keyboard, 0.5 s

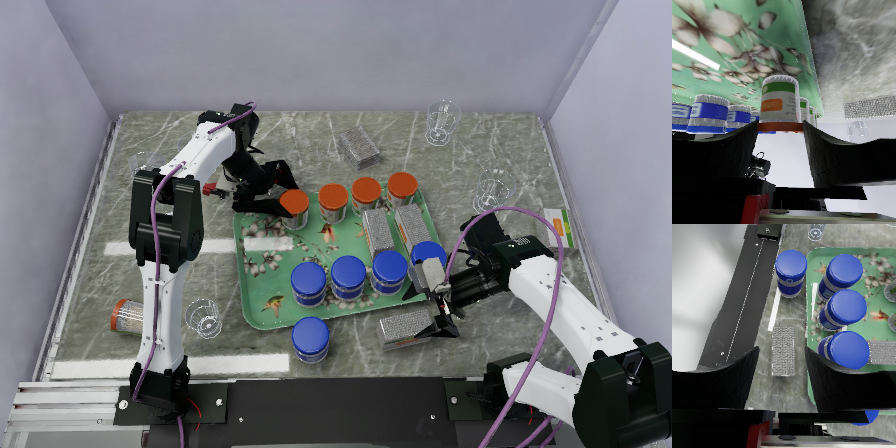R 156 840 310, -85 50 -20, -23 -1 97, 72. L -88 886 586, 44 89 -9, 20 0 98, 66. Camera 962, 2 86 51, 100 -2 0

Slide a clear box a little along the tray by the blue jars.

R> d1 f29 w1 x1 L> z19
